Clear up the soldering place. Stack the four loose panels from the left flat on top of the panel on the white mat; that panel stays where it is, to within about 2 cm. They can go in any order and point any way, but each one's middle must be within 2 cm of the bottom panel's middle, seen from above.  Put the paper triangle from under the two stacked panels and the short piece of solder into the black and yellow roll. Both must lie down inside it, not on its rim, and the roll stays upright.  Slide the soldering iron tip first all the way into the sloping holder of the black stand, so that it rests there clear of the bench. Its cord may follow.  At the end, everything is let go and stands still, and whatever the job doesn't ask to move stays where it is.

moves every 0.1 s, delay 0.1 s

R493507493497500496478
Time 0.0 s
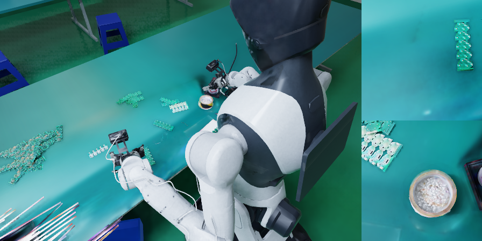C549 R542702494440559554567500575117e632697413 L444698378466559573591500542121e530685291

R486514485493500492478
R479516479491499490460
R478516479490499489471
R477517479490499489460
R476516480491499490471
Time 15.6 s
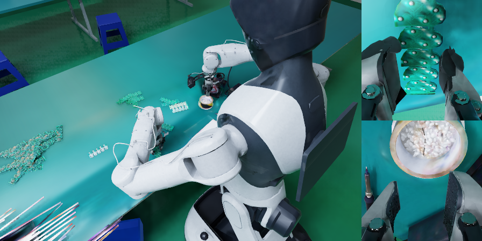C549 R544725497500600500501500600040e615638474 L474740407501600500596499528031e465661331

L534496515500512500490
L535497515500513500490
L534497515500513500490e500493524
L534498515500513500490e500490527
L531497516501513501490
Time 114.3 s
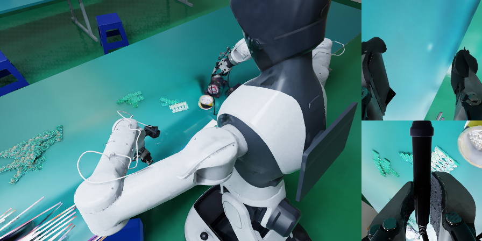C549 R553705516446581521554553435013e655635465 L462716377510599514583499444053e460622295

R502508504499501499490
R502507504
R501507505499502500490
R502506504
R502505501
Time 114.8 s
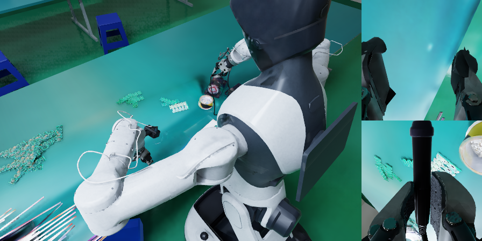C549 R554707518446581522553553433013e654635465 L462716377510599514583499444053e460622295

R501503499
R500503499
R500503499
R501503499
R501502500
hold
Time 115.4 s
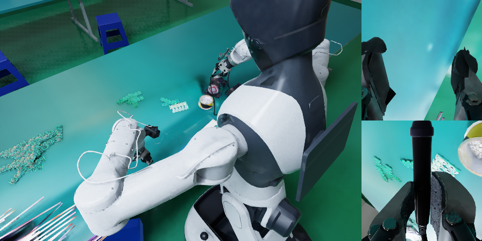C549 R554707518446582522553552433013e654636465 L462716377510599514583499444053e460622295

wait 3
R503506506
R506511512
R508514515
R508513515
R507513516
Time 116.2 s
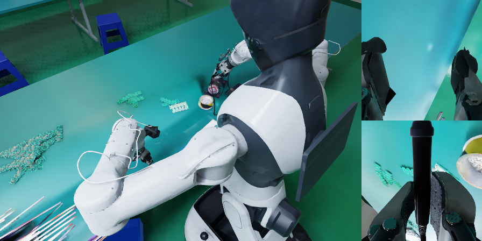C549 R557713524446581522553553433013e652637466 L462716377510599514583499444053e460622295

R508513516
R507512514
R507511513
R505509511
R504507509
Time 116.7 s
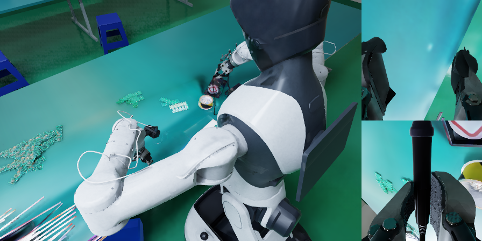C549 R560718531446582522553552433013e649638467 L462716377510599514583499444053e460622295

R502504505500500500533
R501501501500500500533
R500500499500500500526
R500500499500500500508
hold
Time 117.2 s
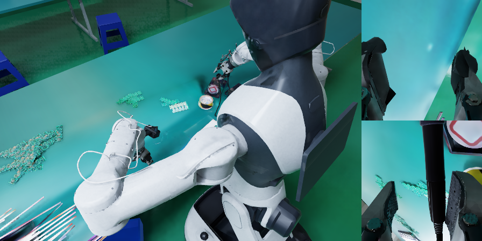C549 R560718532446581522553553433045e649638467 L462716377510599514583499444053e460622295

hold
hold
R507491498
R513481495
R519466493
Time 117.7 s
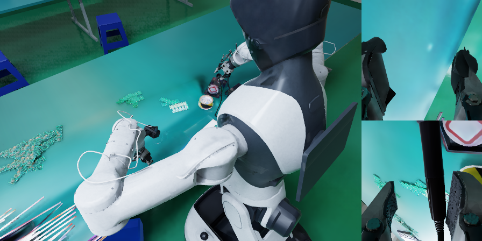C549 R563716530447582521553552433045e652637466 L462716377510599514583499444053e460622295

R520458491
R519453489
R517452487
R510465491
R505480496
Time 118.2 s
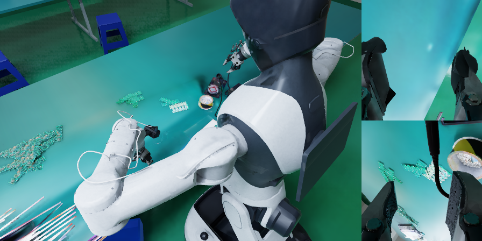C549 R572696524447582522553552433045e663632459 L462716377510599514583499444053e460622295

R501492497
R500496500
R499498500
R500498500
R500498501
R500498501
hold
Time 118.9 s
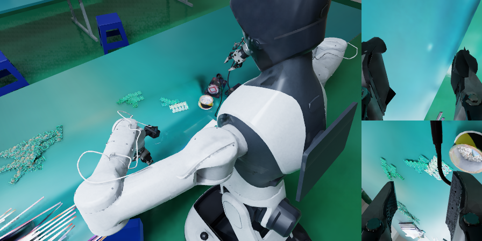C549 R573695524446582522553552433045e665631458 L462716377510599514583499444053e460622295

hold
hold
hold
hold
hold
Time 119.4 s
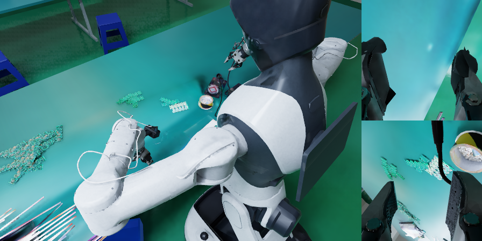C549 R573694524446582522553552433045e665631458 L462716377510599514583499444053e460622295

hold
hold
hold
hold
hold
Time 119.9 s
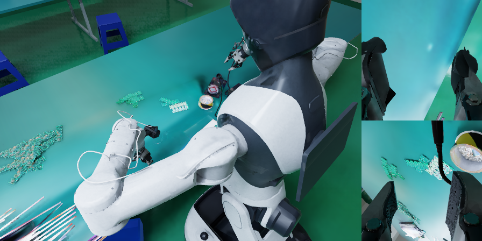C549 R573694524446582522553552433045e665631458 L462716377510599514583499444053e460622295

hold
hold
hold
